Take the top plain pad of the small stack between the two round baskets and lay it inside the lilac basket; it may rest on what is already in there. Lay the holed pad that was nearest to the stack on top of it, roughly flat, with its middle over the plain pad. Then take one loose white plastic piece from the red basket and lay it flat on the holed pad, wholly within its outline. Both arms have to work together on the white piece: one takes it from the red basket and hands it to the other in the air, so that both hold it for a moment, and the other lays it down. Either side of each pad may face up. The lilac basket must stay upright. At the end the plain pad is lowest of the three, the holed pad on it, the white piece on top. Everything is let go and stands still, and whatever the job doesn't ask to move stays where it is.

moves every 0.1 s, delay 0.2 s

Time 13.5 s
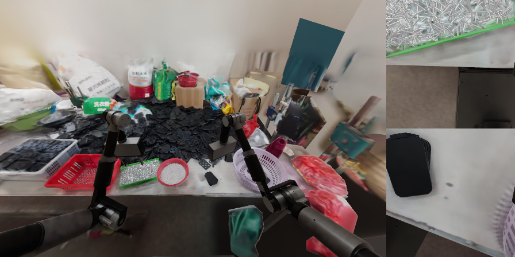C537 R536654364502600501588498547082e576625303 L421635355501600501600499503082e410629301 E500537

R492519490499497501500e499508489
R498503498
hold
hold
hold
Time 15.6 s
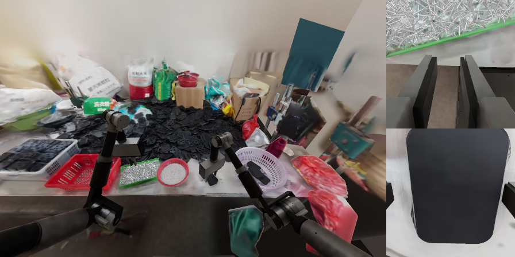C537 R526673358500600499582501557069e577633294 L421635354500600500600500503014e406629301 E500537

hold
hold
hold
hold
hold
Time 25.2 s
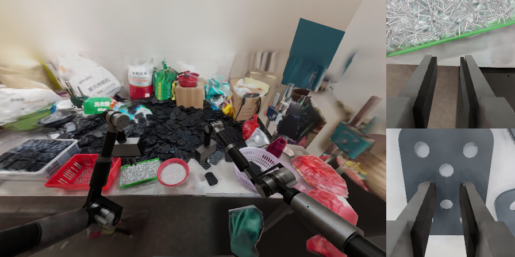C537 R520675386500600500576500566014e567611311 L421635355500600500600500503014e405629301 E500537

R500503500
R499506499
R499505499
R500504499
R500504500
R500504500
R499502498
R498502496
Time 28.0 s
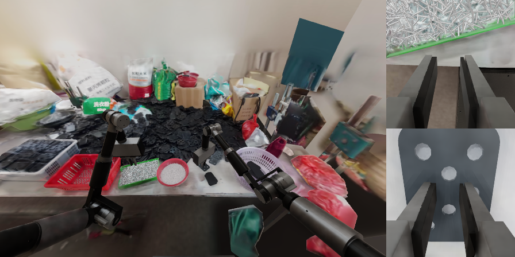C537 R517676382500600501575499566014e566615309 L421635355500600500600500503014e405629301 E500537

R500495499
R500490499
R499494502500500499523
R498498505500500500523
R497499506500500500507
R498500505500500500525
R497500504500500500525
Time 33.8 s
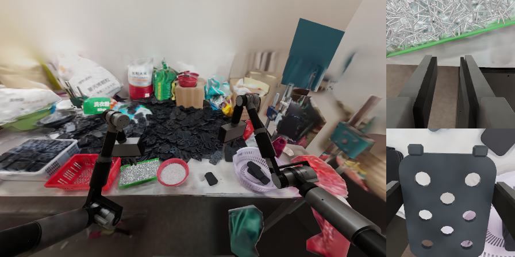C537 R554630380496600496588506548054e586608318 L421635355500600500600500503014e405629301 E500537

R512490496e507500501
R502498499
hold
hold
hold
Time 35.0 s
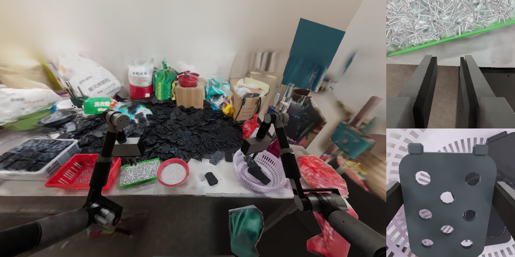C537 R590657374498600500595502530054e609627303 L421635355500600500600500503014e405629301 E500537

R505506496
hold
hold
hold
R500499500500500500514
R500499500501500500510
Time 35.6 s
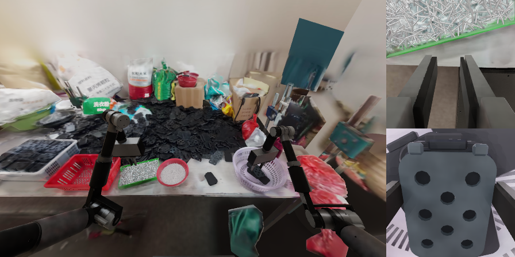C537 R600668370500600499597500526054e616634293 L421635355500600500600500503014e405629301 E500537

hold
hold
R500495500
R500490500
R500494501
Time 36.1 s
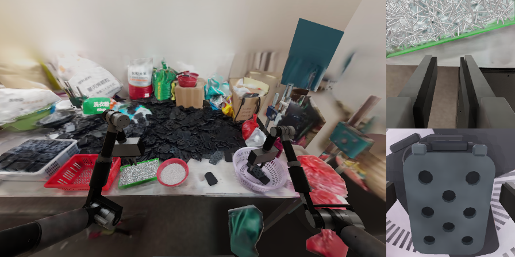C537 R599667370501600500596500526065e616634294 L421635355500600500600500503014e405629301 E500537

hold
hold
hold
R496498500500501502500e499500500
R485494501501502506500e496500501
R471487501502504513500e492501500
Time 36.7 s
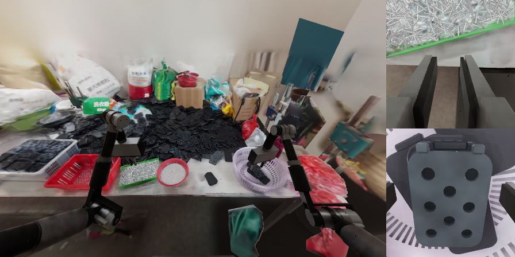C537 R599666370500600500596500526065e615633294 L421635355500600500600500503014e405629301 E500537

R457478501503505519500e488502500
R449469500503506524500e485502500
R445458498502507529500e483502500
R444447496501508532500e481502500
R448438492500507534500e480502499
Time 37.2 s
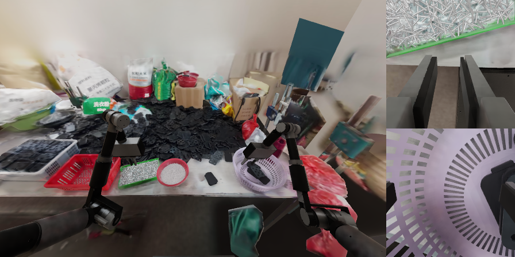C537 R579654370468594505593531518065e610634294 L421635355500600500600500503014e405629301 E500537

R456430488499506535500e479502499
R467425485497505535500e479502498
R478423482497504535500e480501498
R489426479497502533500e480502497
R498432476497501530500e482501497
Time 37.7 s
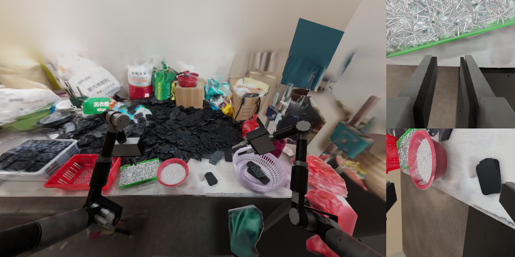C537 R555617364418556510557582507065e600635294 L421635355500600500600500503014e405629301 E500537

R506440476497500527500e484501497
R511451477497499523500e486501497
R512461480498498518500e489500498
R511472484499498513500e492500498
R507485491500499508500e495501498
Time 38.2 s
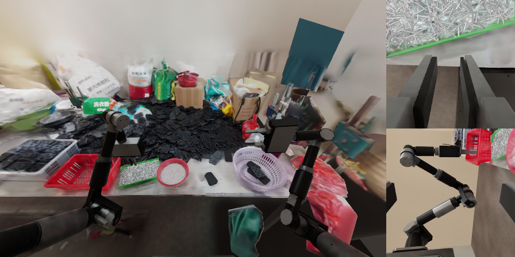C537 R557583351401507507507600501065e592635292 L421635355500600500600500503014e405629301 E500537

R502495497e497501498
hold
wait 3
L513505503501500501500e507502498
L548517508504499502500e524505494
L588527510507500502500e543507488
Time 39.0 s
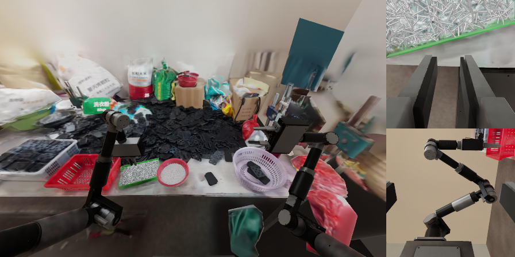C537 R558579348400501506501600501065e590635292 L421635355500600501600500503014e407629301 E500537

L610528505509501500500e553506484
L605520499510502499500e550503483
L573510496507503499500e535501488
L530503496503502500500e514500495
L506501498
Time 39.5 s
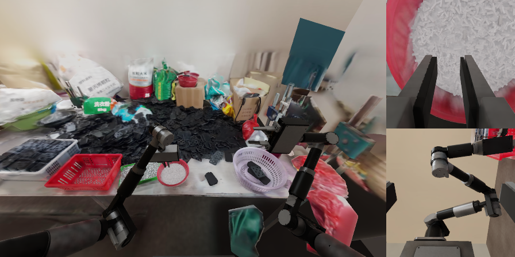C537 R559579348400501506501600501065e590635292 L469646358500599517600500503014e426632295 E500537

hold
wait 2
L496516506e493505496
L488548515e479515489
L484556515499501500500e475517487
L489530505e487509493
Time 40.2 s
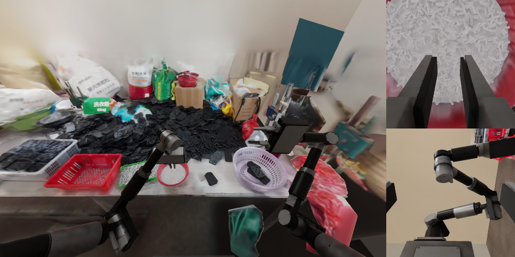C537 R558579348400501506501600501065e590635292 L470651361500598519600499503014e427633293 E500537

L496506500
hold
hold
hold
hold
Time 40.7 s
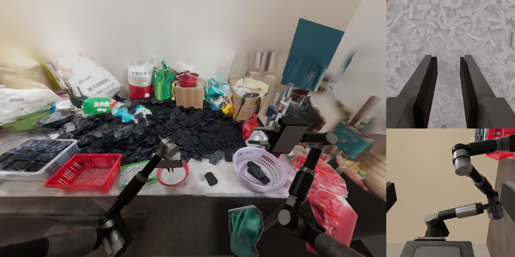C537 R558579348400501506501600501065e590635292 L466662363500598518600500503014e422636290 E500537

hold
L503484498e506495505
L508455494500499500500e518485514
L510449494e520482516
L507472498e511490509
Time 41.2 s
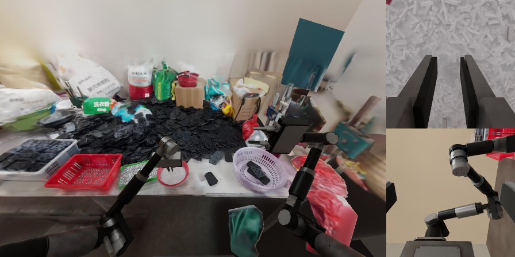C537 R558579348400501506501600501065e590635292 L466657362499599517600501503014e423635291 E500537

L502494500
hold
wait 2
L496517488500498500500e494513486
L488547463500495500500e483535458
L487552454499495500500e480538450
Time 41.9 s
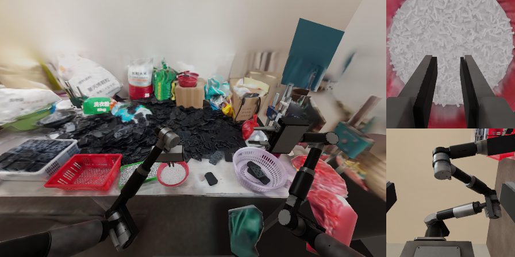C537 R559579348400501506501600501065e590635292 L468649359500598518600499504014e426633292 E500537

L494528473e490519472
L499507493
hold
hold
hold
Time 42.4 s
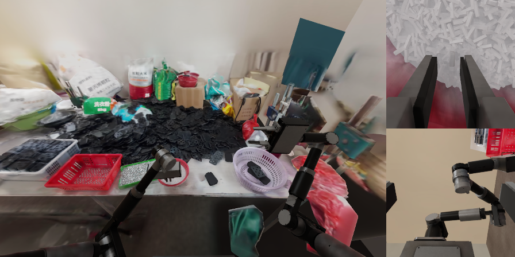C537 R558579348400501506501600501065e590635292 L465663348499599517600500509014e422643280 E500537

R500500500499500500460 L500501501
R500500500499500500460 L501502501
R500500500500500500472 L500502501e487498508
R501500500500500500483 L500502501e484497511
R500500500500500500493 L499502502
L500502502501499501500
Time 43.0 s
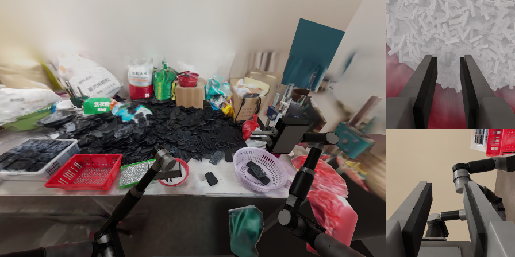C537 R558579348400501506501600500017e590635292 L465663348499599517600499509014e420642282 E500537

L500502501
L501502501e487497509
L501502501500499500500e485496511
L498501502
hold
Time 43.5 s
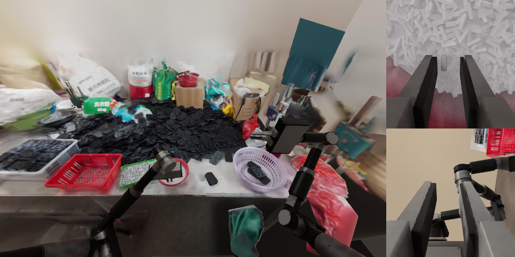C537 R558579348400500506500600500014e590635292 L466664348499598517600499510014e416642284 E500537

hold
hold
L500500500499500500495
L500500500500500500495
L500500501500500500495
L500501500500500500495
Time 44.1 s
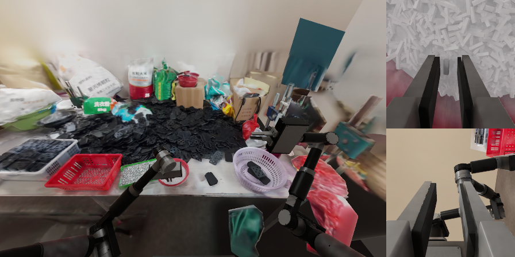C537 R558579348400500506500600500014e590635292 L466664349498598517599500510010e414641285 E500537

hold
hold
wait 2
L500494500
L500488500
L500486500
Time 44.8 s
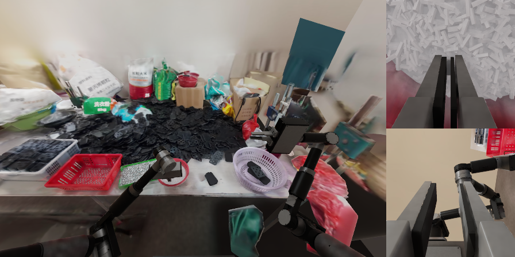C537 R558579348400500506500600500014e590635292 L465664349498598518599500510002e414641286 E500537

L501485500e495492513
L501485501e493491515
L498485502
L500487501
L501493501
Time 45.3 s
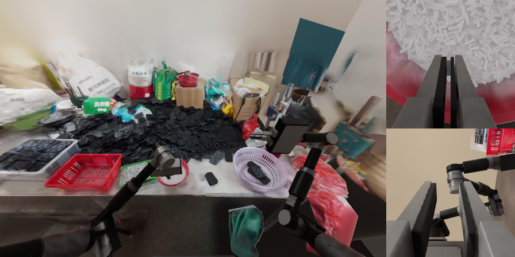C537 R558579348400500506500600500014e590635292 L465656348498598517599500510002e414638291 E500537

Le496498504
Le495498503
hold
hold
hold
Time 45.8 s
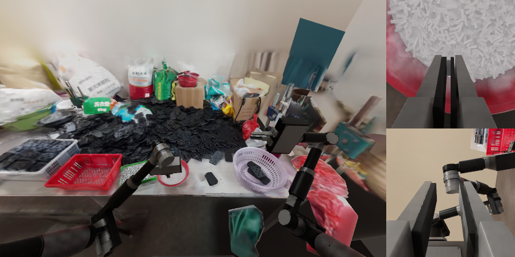C537 R558579348400500506500600500014e590635292 L466655349498598517599500510002e414636292 E500537

L506500500499501498500e501500500
L523500500498504492500e505500499
L545496501497508484500e511499499
L565490499496510477500e516498498
L581480497496511471500e521497498
L591466494496512466500e524496497
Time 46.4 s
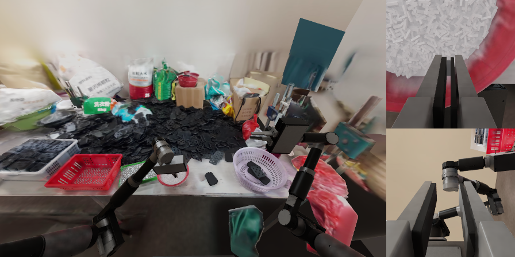C537 R558579348400500506500600500014e590635292 L480653349517598514598483502002e417636292 E500537

L594450492495511462500e527495497
L591433492494509460500e529494496
L582419494494506459500e529493496
L568410498494503459500e527493495
L551409502494501462500e524493495
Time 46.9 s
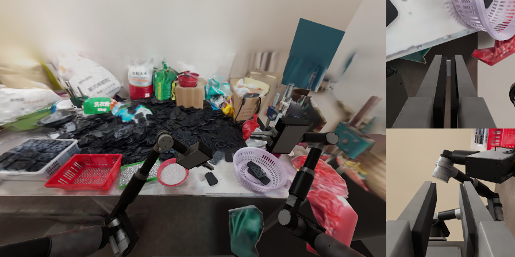C537 R558579348400500506500600500014e590635292 L532622345581558496557419489002e430633291 E500537

L535416506494500467500e522493496
L522428508494499472500e519493496
L511447509495498480500e519495493
L504470506497499489500e521496491
L501490502499500496500e521497489
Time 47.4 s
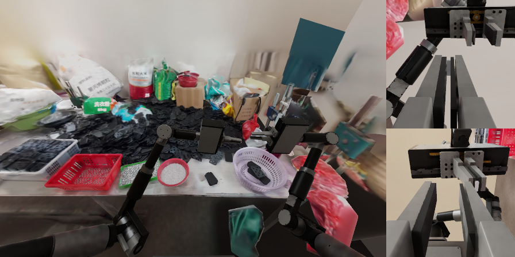C537 R558579348400500506500600500014e590635292 L550584348600506493506400498002e438631290 E500537

Le521498488
Le521498488
Le521498488
Le521498488
R493499500e496501499
R480497499e487501497
R476496499e485500497
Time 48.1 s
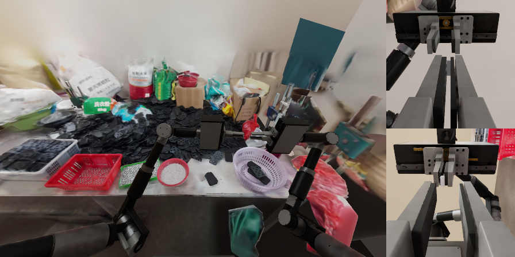C537 R558579348400500506500600500014e589635292 L550578349600500494500400500002e438630291 E500537

R487498499e492500498
R497500499
hold
hold
hold
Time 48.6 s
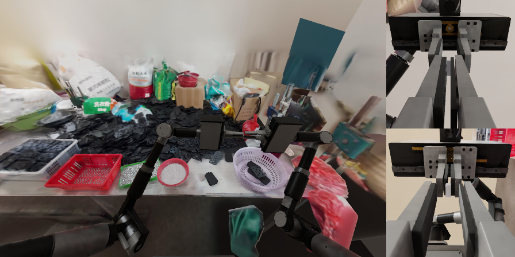C537 R551578348400500506500600501014e585636291 L550578349600500494500400500002e438630291 E500537

R499500500
R498500500
R498500500
R498500501
R498500501
R497500500
R497500500
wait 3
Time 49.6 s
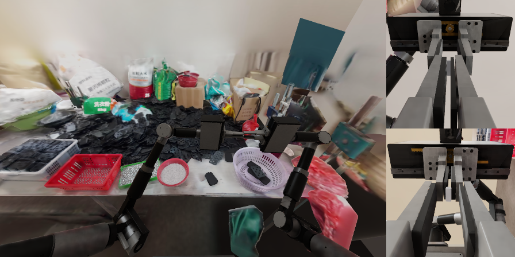C537 R550578348400500506500600500014e584636291 L550578349600500494500400500002e438630291 E500537

hold
hold
R499500500500500500495
R500500500500500500495
R500500500500500500495
R500500500500500500495
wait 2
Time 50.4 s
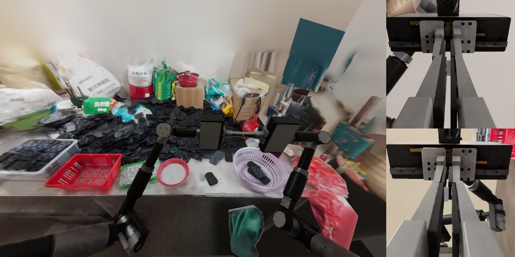C537 R550578348400500506500600500003e584636291 L550578349600499494499400500002e438630291 E500537

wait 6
L500500500500500500510
L500500500500500500510
Le486500509
Le486500509
hold
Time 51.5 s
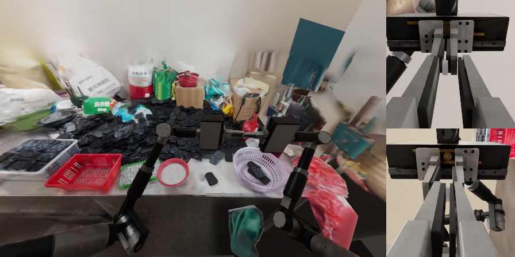C537 R550578348400500506500600500002e584636291 L550578349600499494499400500011e437630291 E500537

hold
hold
L476500501e483506501
L433500499e461517496
L424500498e457518493
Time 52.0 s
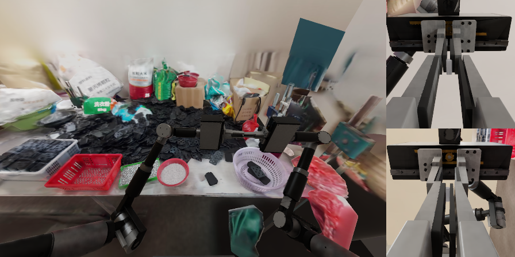C537 R550578349400500507500600500002e584636291 L547578348600500493500400499011e432631293 E500537

L461501500e477509496
L492501500
hold
hold
hold
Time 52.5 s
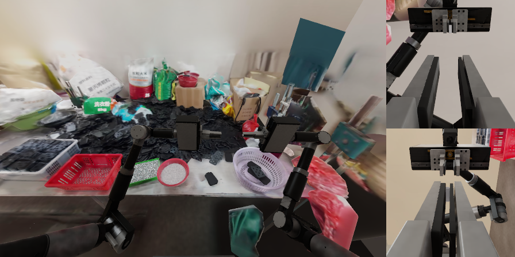C537 R550578349400500506500600500002e585636291 L528578348600500494500400499011e422635291 E500537

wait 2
R498503502500500498500e501500500
R495512507501501494500e504500501
R491525513502501488500e507500503
R489538518502500483500e511498505
R490550522502499478500e515498507
R495561523502498473500e518497508
R503570522502497470500e520496508
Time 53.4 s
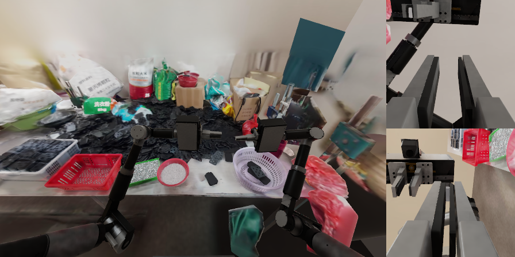C537 R545594356403525507525597503002e589635293 L528578348600500494500400499011e422635291 E500537

R514576521502496467500e522496508
R526579518502494465500e523495508
R539577514500493464500e524494508
R551573510498492464500e524494507
R560565506497491465500e524494506
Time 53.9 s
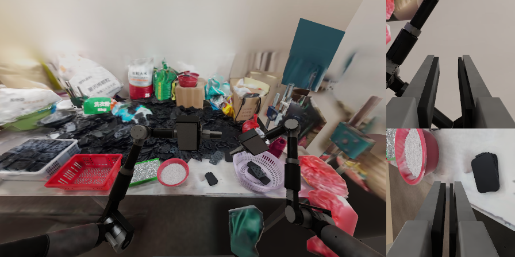C537 R553631366431572502572568510002e599633296 L528578348600500494500400499011e422635291 E500537

R566554503496492468500e523494505
R567543500495493471500e521495504
R562532497494493475500e518495503
R553521496495494479500e515495503
R540513497496497485500e511497502
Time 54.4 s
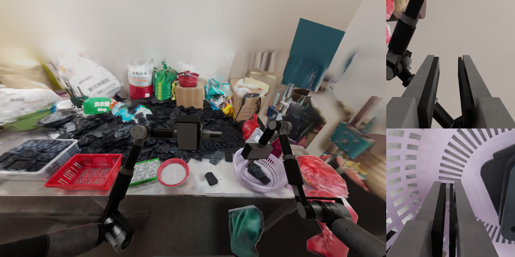C537 R586661368484598489596518521002e610630299 L528578348600500494500400499011e422635291 E500537

R524507498497498491500e506498501
R509502499499499497500e502499501
hold
hold
hold
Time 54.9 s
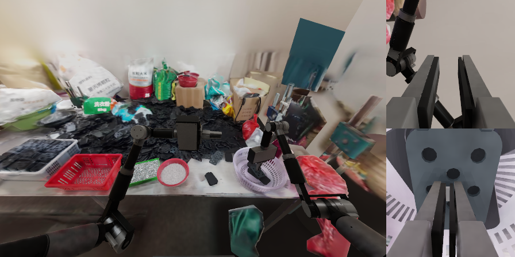C537 R600666366504599484597500526002e614629300 L528578348600500494500400499011e422635291 E500537

hold
R501501500
R501502500
R501502499
R501502499
R501503500
R501503500
R501502499
R501502499
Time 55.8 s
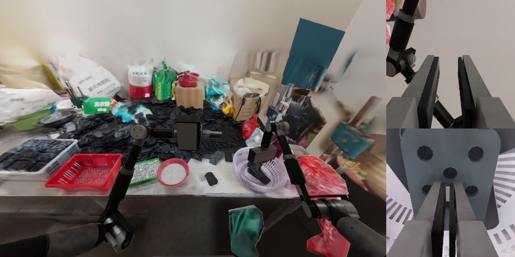C537 R601667366504599484597500526002e614629300 L528578348600500494500400499012e422635291 E500537

R501503499
R501502500
hold
hold
hold
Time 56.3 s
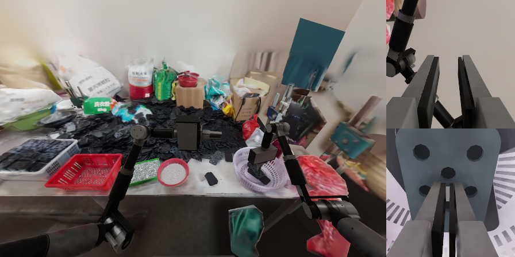C537 R601667366504599484597500526002e615630299 L528578348600500494500400499012e422635291 E500537

hold
R500500500500500500512
R500499500500500500512
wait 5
R500483504503500501500e501496504
R499447510509500502500e504489511
R500422511514500503500e507483516
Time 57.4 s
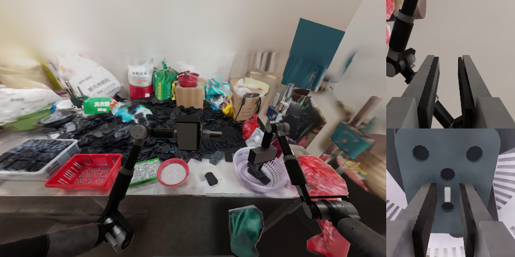C537 R601666366504599485597500526013e615629300 L528578348600500494500400499012e422635291 E500537

R502436507512501503500e506485513
R502472503506501501500e503493506
R500495501
hold
hold
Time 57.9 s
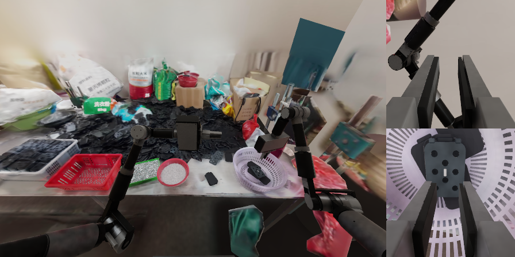C537 R601641370500600500597500525013e617624304 L528578348600500494500400499012e422635291 E500537

hold
hold
hold
hold
hold
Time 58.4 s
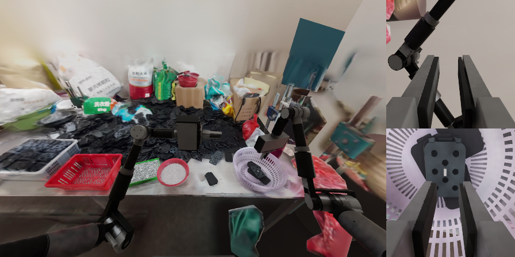C537 R601642370500600500597499525013e617624304 L528578348600500494500400499012e422635291 E500537

hold
hold
hold
hold
hold
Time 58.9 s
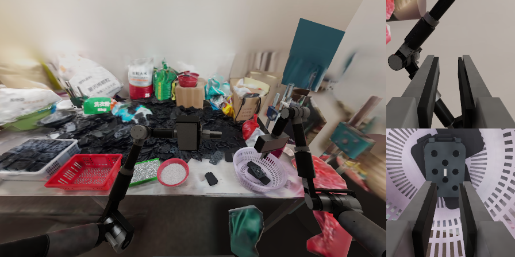C537 R601642370500600500597499525013e617624304 L528578348600500494500400499012e422635291 E500537

hold
hold
hold
hold
hold
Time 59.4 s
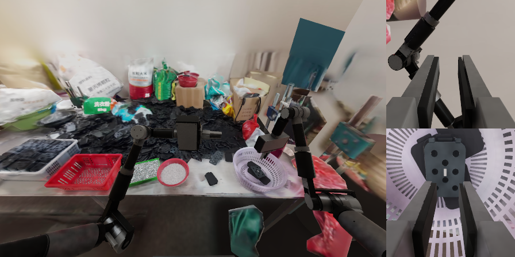C537 R601642370500600500597499525013e617624304 L528578348600500494500400499012e422635291 E500537

done
